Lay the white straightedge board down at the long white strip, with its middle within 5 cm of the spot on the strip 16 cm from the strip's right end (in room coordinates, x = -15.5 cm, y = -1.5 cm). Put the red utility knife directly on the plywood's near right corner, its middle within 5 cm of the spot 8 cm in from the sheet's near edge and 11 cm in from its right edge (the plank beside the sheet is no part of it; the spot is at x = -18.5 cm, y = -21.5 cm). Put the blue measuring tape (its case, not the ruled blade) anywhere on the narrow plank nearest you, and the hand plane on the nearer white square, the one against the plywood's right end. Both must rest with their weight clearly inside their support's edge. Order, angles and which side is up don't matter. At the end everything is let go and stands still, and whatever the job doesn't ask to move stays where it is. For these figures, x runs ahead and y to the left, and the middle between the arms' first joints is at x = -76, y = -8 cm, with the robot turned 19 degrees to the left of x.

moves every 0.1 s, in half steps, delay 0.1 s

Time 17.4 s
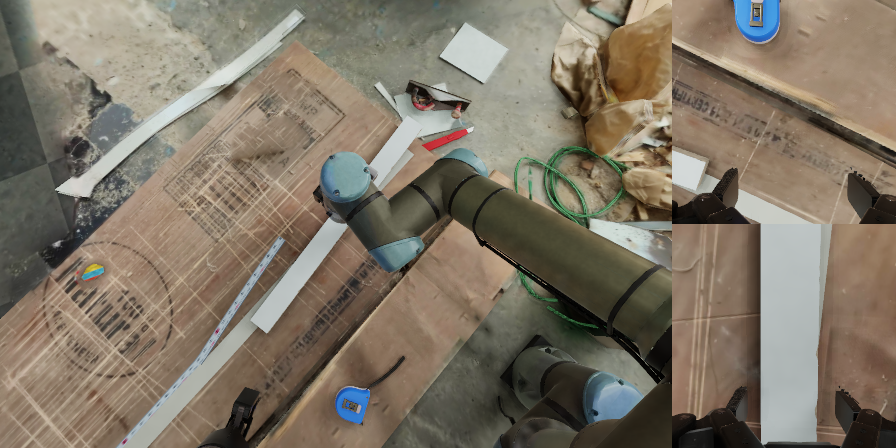C580 R503703291501600500580499440074 L457672190500600500470500405087

R597466580499522502500
R617490595496530502500
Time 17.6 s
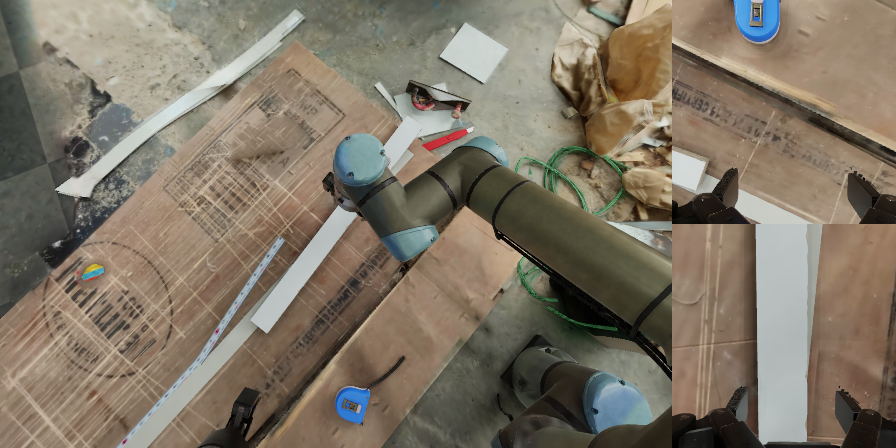C580 R512699298500600499576499435074 L457672190500600500470500405087

R618500593497530500500
R618506596496532502500
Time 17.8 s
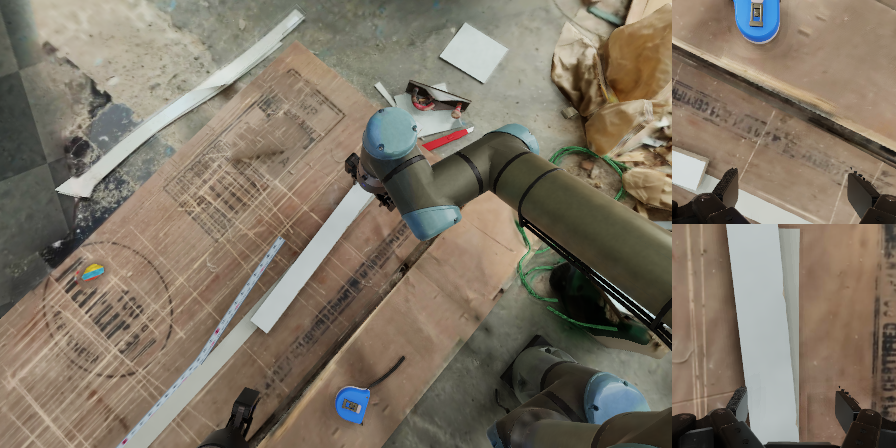C580 R522699307500600498569499428074 L457672190500600500470500405087

R617508595497532500500
R617510595494532501500
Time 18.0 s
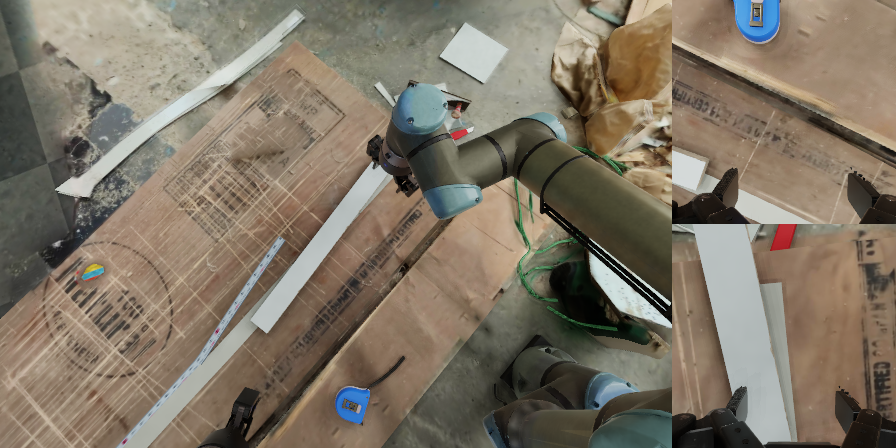C580 R533699315499600497562498421074 L457672190500600500470500405087

R617510595494530501500
R618510596494532501500
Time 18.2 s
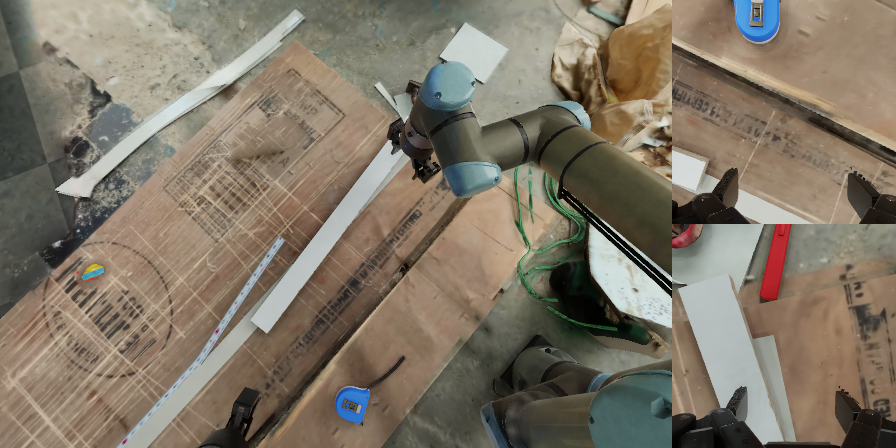C580 R544700324499600496554497416074 L457672190500600500470500405087

R617510595497532500500
R603510582497526500500
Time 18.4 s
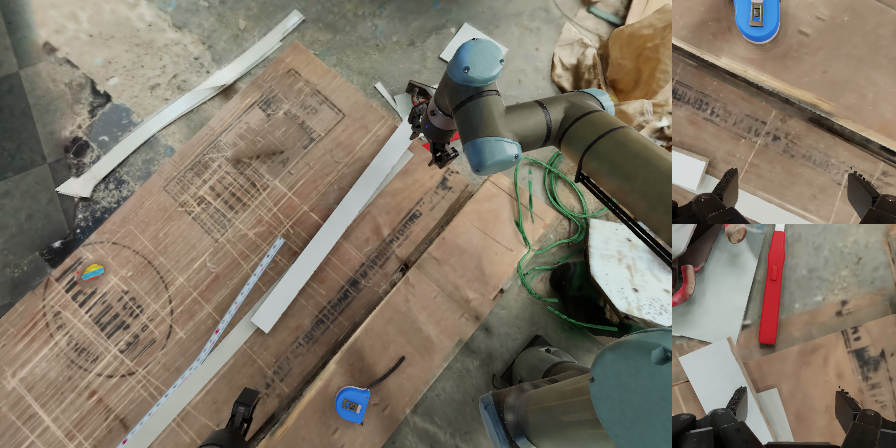C580 R554701333498600495545496411074 L457672190500600500470500405087

R589508571497518500500
R560506550497508500500
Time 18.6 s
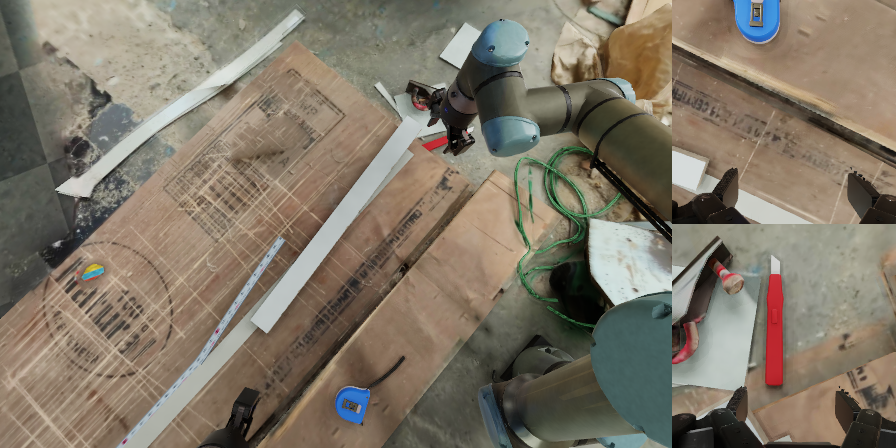C580 R563701339498600494539495408074 L457672190500600500470500405087

R542504537
R519504514
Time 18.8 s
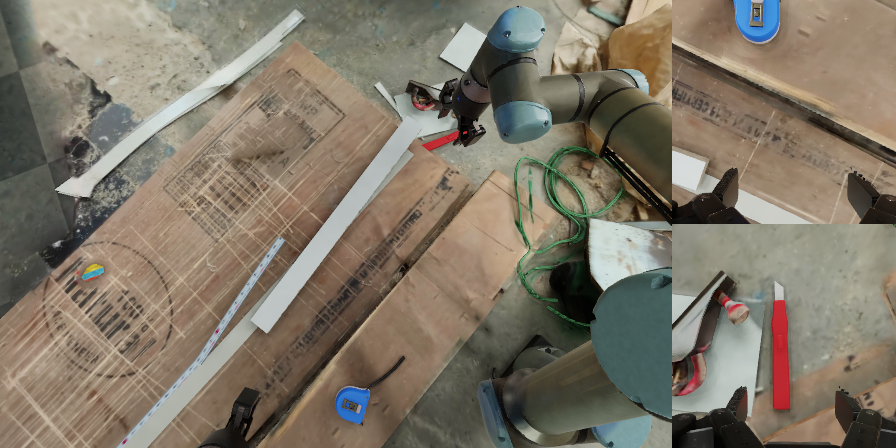C580 R567702343498600494538495407074 L457672190500600500470500405087

R508502506
hold
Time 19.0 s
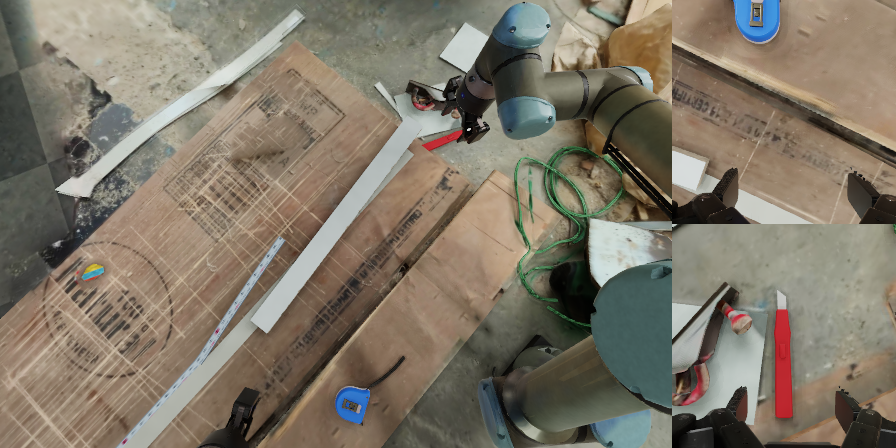C580 R568702344498600494538495407074 L457672190500600500470500405087

hold
R500512500500500500472
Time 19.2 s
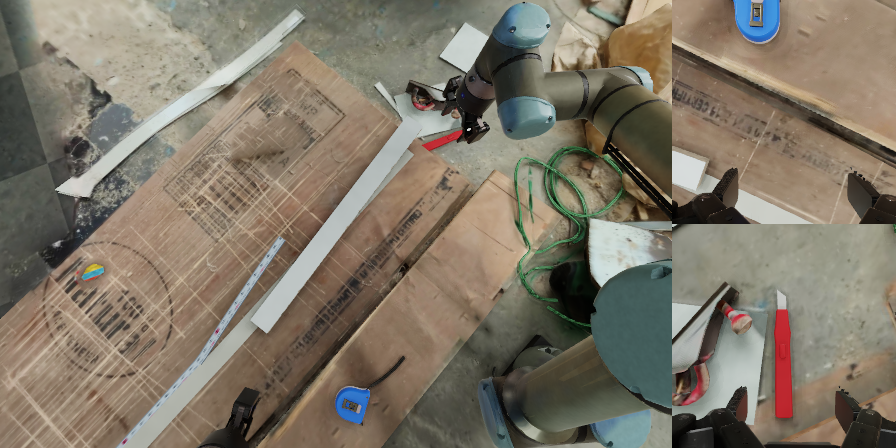C580 R568702344498600494538495407074 L457672190500600500470500405087

R500524500500500500472
R499550502500498500474
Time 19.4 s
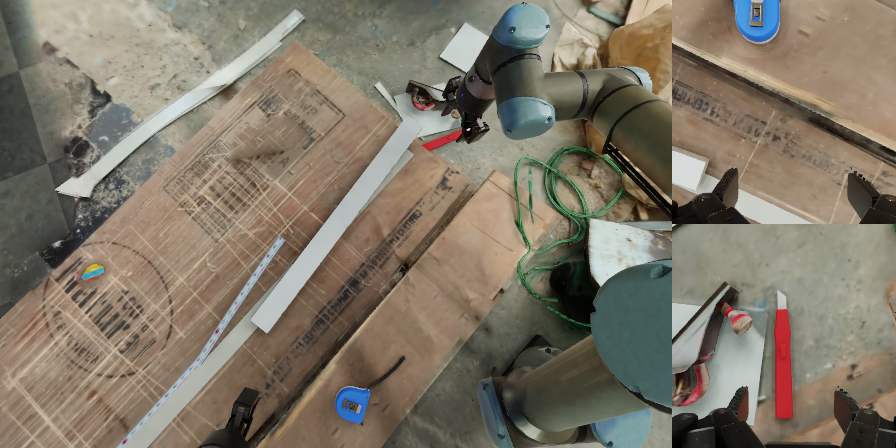C580 R568703344498600494538495407055 L457672190500600500470500405087

R499568502500496500492
R497580500
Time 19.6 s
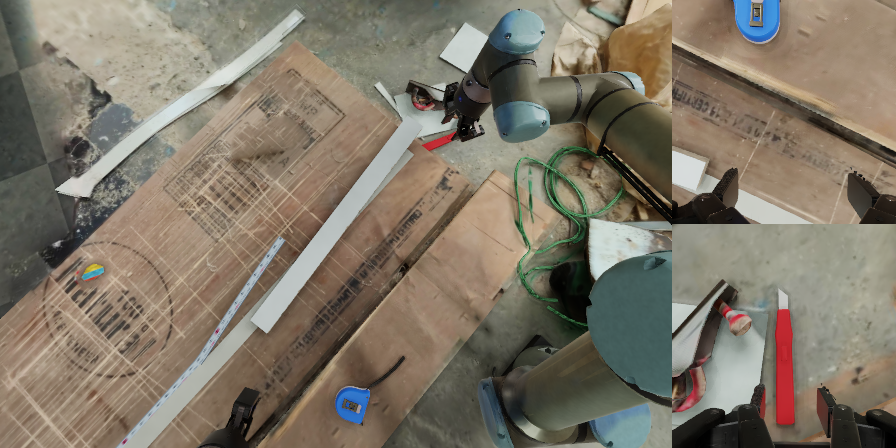C580 R568709344498600494538495408046 L457672190500600500470500405087

R498578499500494500500
R498560499
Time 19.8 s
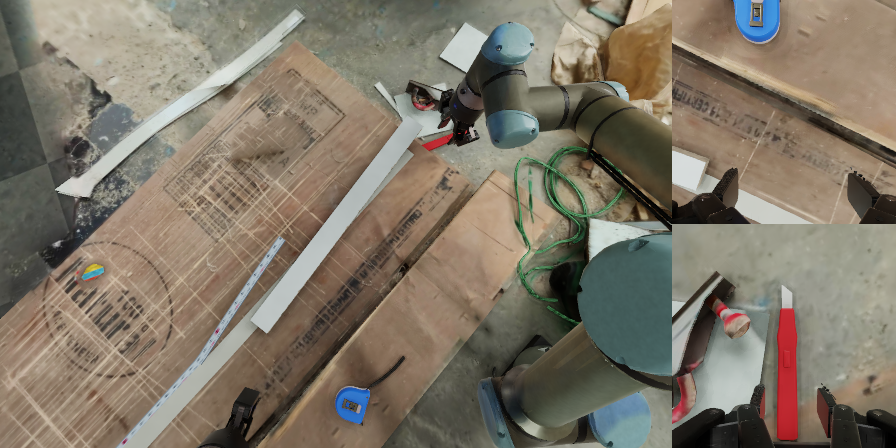C580 R568716344498600494539495408046 L457672190500600500470500405087

R500544500
R500526500
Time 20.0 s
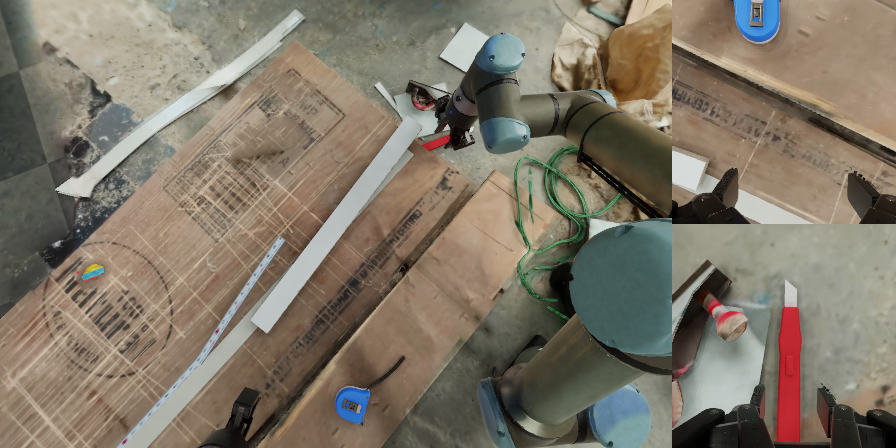C580 R568720344498600494541495409046 L457672190500600500470500405087

R500524497
R500512497
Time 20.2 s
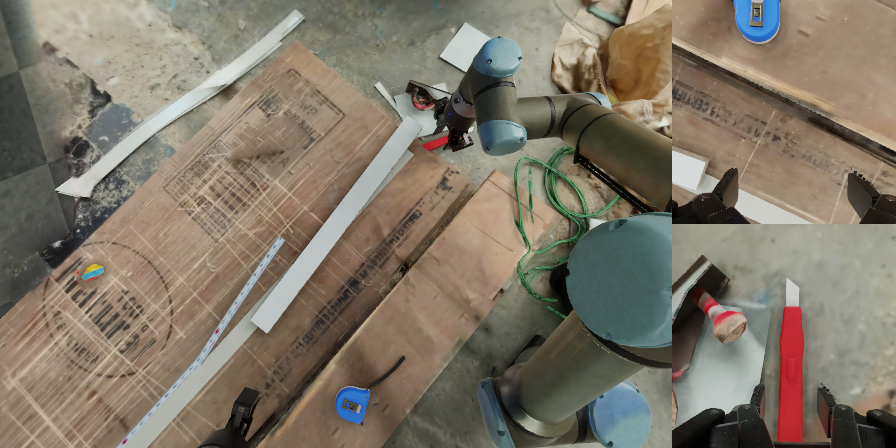C580 R568722344498600494541495409046 L457672190500600500470500405087

R500508497
R500502500
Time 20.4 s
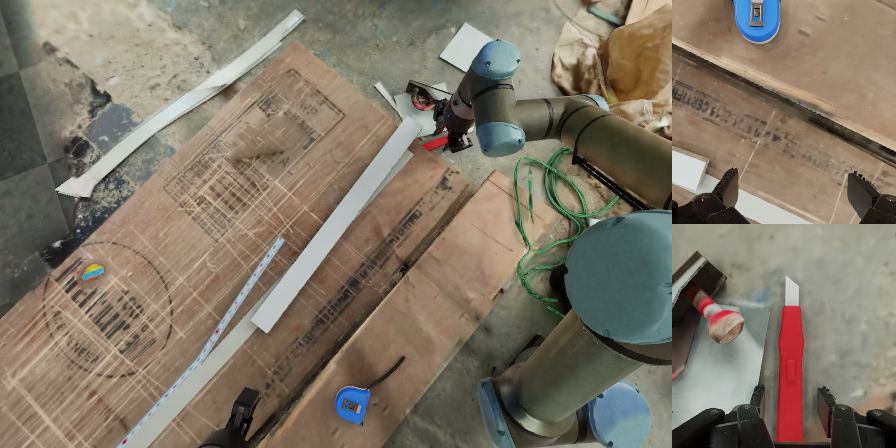C580 R568723344498600494541495409046 L457672190500600500470500405087

hold
R500500500500500500460
